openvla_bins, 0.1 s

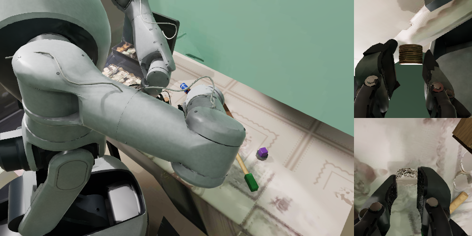R 79 101 959, 1 57 82, 73 -56 38, 22. L -175 -4 1067, -48 61 63, -9 68 -72, 26. Camera 844, 0 -67 -74

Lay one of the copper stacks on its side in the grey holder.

133 116 132 147 123 140 18 131 126 123 120 149 124 21
